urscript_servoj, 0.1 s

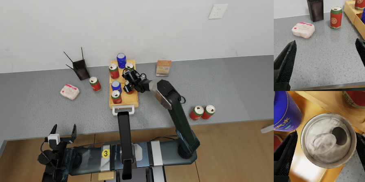R joints 38 126 -85 4 -9 5, 429 -26 92, 56 30 -78, 48 -88 1, 81. L joints 0 1 -2 -1 -3 4, 128 323 204, 100 -5 -8, -5 -100 -6, 89. Camera -142 -49 978, 51 -2 -86, -8 -100 -2
servoj([0.6625, 2.1965, -1.4857, 0.0756, -0.1520, 0.0821]) # right
rq_move(23) # right
servoj([-0.0058, 0.0248, -0.0347, -0.0092, -0.0441, 0.0700]) # left
rq_move(0) # left

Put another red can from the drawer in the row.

servoj([0.6627, 2.2032, -1.4869, 0.0643, -0.1554, 0.0865]) # right
rq_move(22) # right
